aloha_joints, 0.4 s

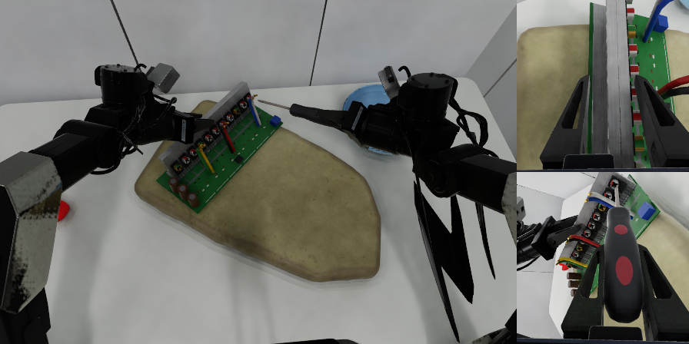R joints 12 107 -63 -19 34 47, 433 -141 154, 61 70 -36, 15 -55 -82, 26. L joints -18 123 -92 6 -31 -2, 480 85 107, 47 -70 -54, -63 -70 35, 39. Camera 62 6 646, 48 -4 -88, -7 -100 0
[-0.322, 2.150, -1.599, 0.096, -0.546, -0.041, 0.40, 0.211, 1.861, -1.098, -0.326, 0.601, 0.820, 0.27]

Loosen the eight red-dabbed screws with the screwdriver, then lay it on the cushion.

[-0.327, 2.148, -1.589, 0.081, -0.544, -0.048, 0.00, 0.218, 1.856, -1.072, -0.371, 0.596, 1.449, 0.00]
